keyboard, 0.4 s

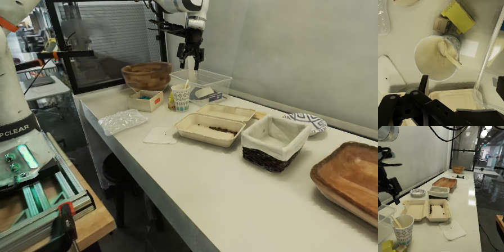R -13 223 1007, -20 96 -21, 68 29 68, 88. Camera 405, -3 45 89, 100 6 0

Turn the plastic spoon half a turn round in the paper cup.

> a8 f27 s5 q1 x44
